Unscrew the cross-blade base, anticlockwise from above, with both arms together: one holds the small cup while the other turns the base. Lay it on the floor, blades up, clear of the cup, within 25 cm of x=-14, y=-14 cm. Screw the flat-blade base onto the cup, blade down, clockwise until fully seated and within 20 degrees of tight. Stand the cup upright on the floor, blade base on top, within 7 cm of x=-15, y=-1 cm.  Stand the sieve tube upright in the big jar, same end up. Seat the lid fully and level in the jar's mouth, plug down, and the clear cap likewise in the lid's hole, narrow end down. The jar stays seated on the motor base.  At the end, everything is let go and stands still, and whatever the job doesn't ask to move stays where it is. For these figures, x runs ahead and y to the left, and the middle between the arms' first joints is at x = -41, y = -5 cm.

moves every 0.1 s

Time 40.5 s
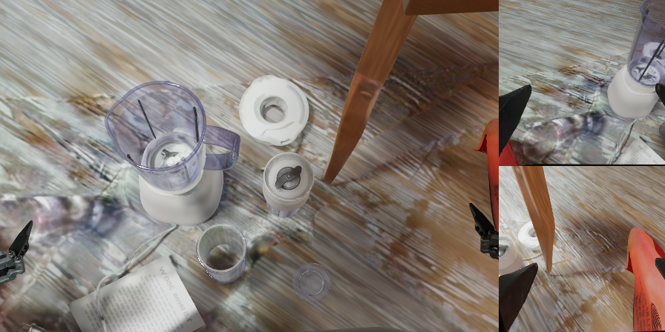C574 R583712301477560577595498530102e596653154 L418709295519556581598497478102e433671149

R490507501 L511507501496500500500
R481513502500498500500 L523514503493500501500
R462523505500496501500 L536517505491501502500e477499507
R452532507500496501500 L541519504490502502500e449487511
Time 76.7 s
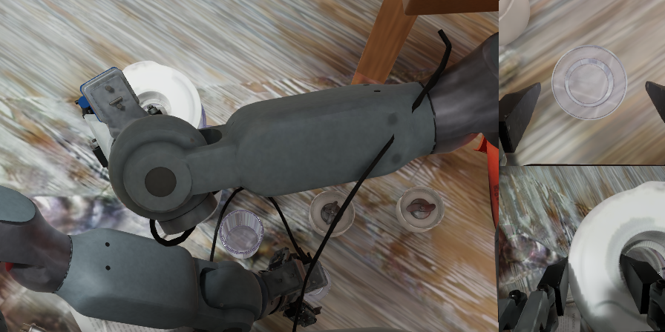C574 R456709322470585543584502555045e568646307 L529799280547587518535500406088e421679277

R502510501 L504515505501500501472e504513489
R501512500 L501507501500499500472
R500514499 L501501500500500500479
R500516498e498495502 L500500500500500500492
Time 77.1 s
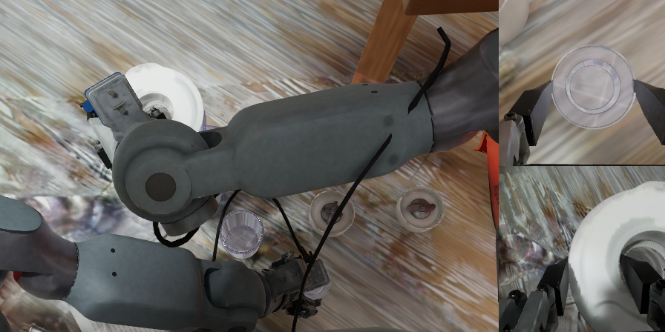C574 R456714322470585544584501555045e567644307 L529802281547587518536500407068e421681275

R499518497e497495502 L499491499500500500492
R499518499 L498483499500500500492
R500518499 L492468498500501500490
R501518498 L486458498500503501490
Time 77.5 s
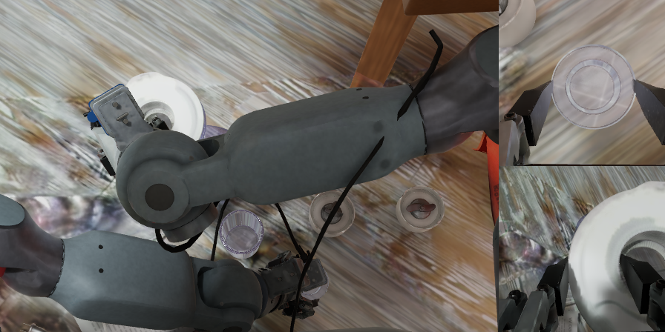C574 R456720322470585544584501555045e566644307 L526794281546587518535501406068e417677276

R501513499 L479455495500504501490e466475503
R501509499 L475456493501505500490e464473501
R500505499500500500524 L468461491501506501490
R500504499500500500524 L466464490500507502490
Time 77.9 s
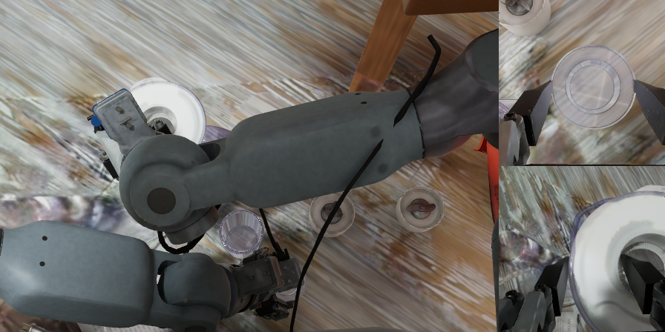C574 R456723322470585544584501555055e566646307 L514778278545588515528503404068e403666277

R500503499499500500519 L464466491500507502490
R500502498499500500506 L462467493501507502490
R501488497 L462466496501507502490
R502473495e502484504 L464465498500506502490e472452496
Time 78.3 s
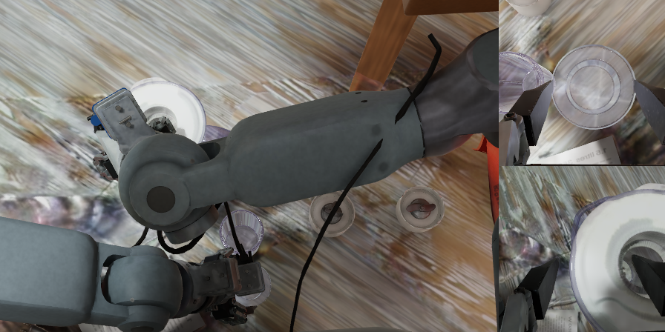C574 R456721322471585543584501555067e567644307 L499765276543590512519504402068e390650274

R504462496 L466462503500505501490e474450494
R506460496 L467461505500505501490
R527473497503500503500 L469461509500504502490
R547484498505500506500 L471461511500504502490
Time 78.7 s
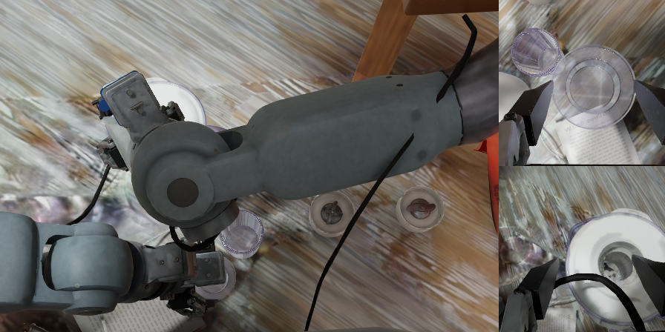C574 R460708322469584545584502554067e572638308 L487753277542591508513503401068e380633270

R566501495505501506534 L472460514500504501490
R569508492506500507534e584503457 L472460516500503501490
R572520491505503506525 L473459518501502502490e484461472
R571525490504506505508 L474459519501502502490e487465472
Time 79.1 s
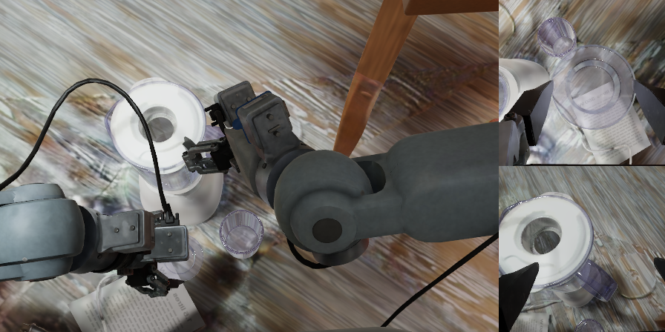C574 R491710325462574556586505551100e607639291 L474735283540592505507502400068e372616257

R567535488502512503500 L476459520500503501490
R565541489501517502500e537523448 L476460522500502501490
R558550487500521501500e520534460 L476460526501501501490
R556554488499526500500 L477460527501501501490
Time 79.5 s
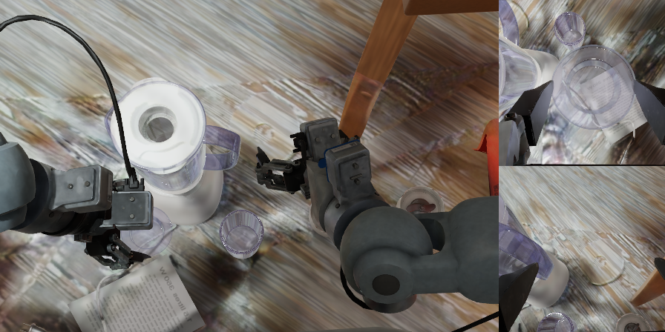C574 R514723323473570566595507532101e622646274 L466721289539592502504501400068e368608247

R550560488497529499500 L479462531
R547563488497532498500 L482463534501501500490
R545565487497535497500e474557488 L491469540501500497490
R544566487497536497500e471560480 L498476545501498496490
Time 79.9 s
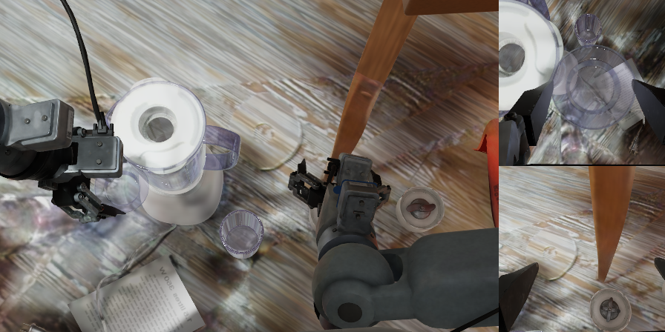C574 R533746321505571570599505487101e615664271 L460707301540591501502501400068e368604243

R542562487497535497500 L510493545500497495490
R541557488497534497500 L520506544500496493490
R552562479496540498500e441582376 L520515540500497494490
R563570472495545497500e427562398 L516516539500497496490
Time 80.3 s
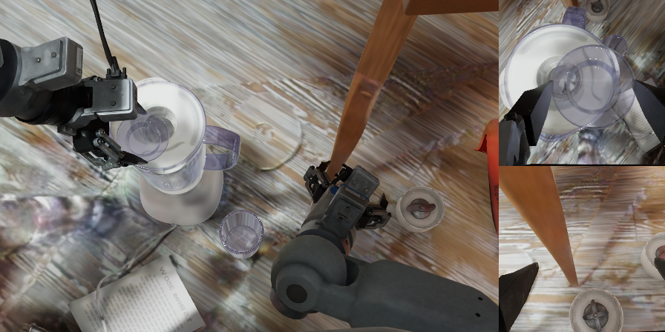C574 R548768319540571558580505440101e598695238 L467707319549587504506500400068e374602257

R564567466494543497500e428540431 L511513530
R554556469496537498500 L506510522e509510518
R537535480499526499500 L503505511e503509508
R525523485499517499500e472507492 L501502504
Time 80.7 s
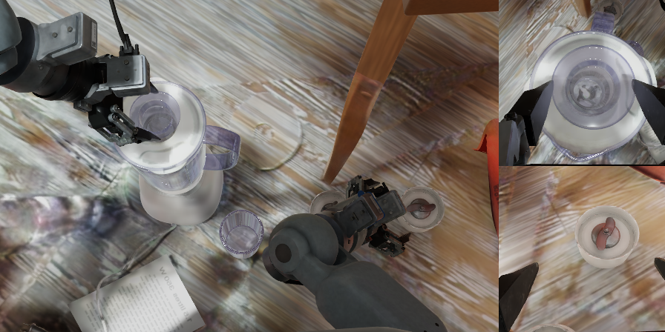C574 R566786311562571533546502411101e578705222 L469710327550587504508501400068e377605264

R512511491499508499500e483504493
R504506494498503500500
R501502497
R500501498
